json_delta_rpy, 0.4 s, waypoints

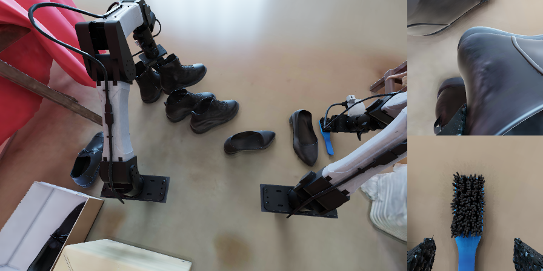R 323 -498 77, 42 -2 -91, 1 -100 2, 65. L 494 264 183, 2 -8 -100, 63 -77 8, 11. Camera -78 -1 719, 44 8 -89, 9 -100 -4

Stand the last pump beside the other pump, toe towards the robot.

{"right": {"position": {"x": 0.2, "y": -0.2, "z": 0.0}, "rotation": {"roll": -0.1, "pitch": 0.0, "yaw": -0.1}, "grip": 0.71}, "left": {"position": {"x": 3.0, "y": 0.3, "z": 13.6}, "rotation": {"roll": 0.2, "pitch": -2.1, "yaw": -0.6}, "grip": 0.00}}
